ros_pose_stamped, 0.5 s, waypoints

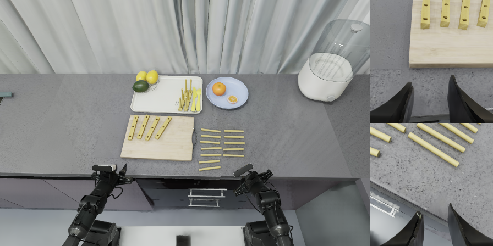R 198 -269 45, 66 4 -75, 41 -86 31, 24. L 232 251 62, 82 -13 -56, -14 -99 2, 34. Camera -137 -38 942, 56 2 -83, 0 -100 -3
right_pose: {position: {x: 0.1985, y: -0.2689, z: 0.0447}, orientation: {x: 0.900, y: 0.255, z: 0.344, w: 0.074}}
right_gripper: {position: 0.0242}
left_pose: {position: {x: 0.2324, y: 0.2512, z: 0.0615}, orientation: {x: 0.882, y: -0.056, z: 0.466, w: 0.043}}
left_gripper: {position: 0.0337}

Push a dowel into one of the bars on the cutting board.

right_pose: {position: {x: 0.2622, y: -0.2360, z: 0.0582}, orientation: {x: 0.802, y: 0.589, z: 0.083, w: 0.052}}
right_gripper: {position: 0.0234}
left_pose: {position: {x: 0.3590, y: 0.1416, z: 0.0761}, orientation: {x: 0.895, y: -0.193, z: 0.394, w: 0.085}}
left_gripper: {position: 0.0333}
